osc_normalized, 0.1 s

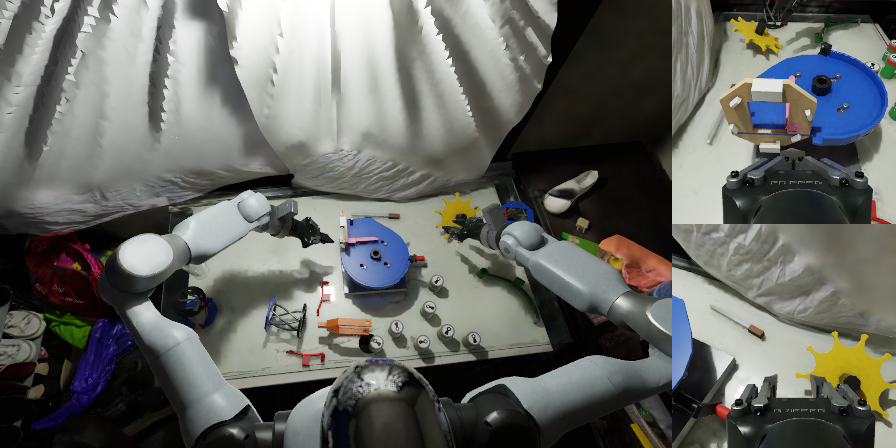R 554 -343 137, 58 28 -76, 44 -90 0, 39. L 525 23 137, 0 -71 -71, -100 -2 3, 0. Camera 14 46 1230, 46 -3 -89, -8 -100 0

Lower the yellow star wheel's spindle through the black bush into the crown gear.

[0.036, -0.080, -0.032, -0.007, -0.003, -0.030, 0.23, 0.000, 0.000, 0.000, 0.000, 0.000, 0.000, 1.00]
